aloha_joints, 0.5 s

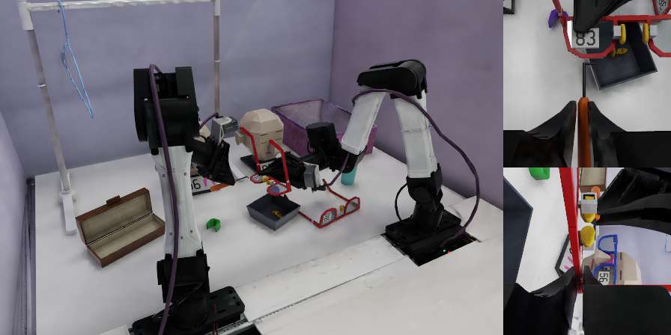R joints 28 111 31 62 -60 -97, 291 -6 97, 1 99 -15, 17 15 97, 4. L joints -15 101 65 -36 58 58, 297 91 113, -7 -87 -50, -98 -2 17, 12. Camera -466 417 610, 78 -39 -49, -45 -89 1
[-0.268, 1.755, 1.135, -0.630, 1.011, 1.008, 0.13, 0.489, 1.946, 0.544, 1.080, -1.049, -1.687, 0.04]

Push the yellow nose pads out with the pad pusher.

[-0.314, 1.757, 1.120, -0.547, 1.068, 0.950, 0.00, 0.489, 1.946, 0.544, 1.081, -1.049, -1.687, 0.00]
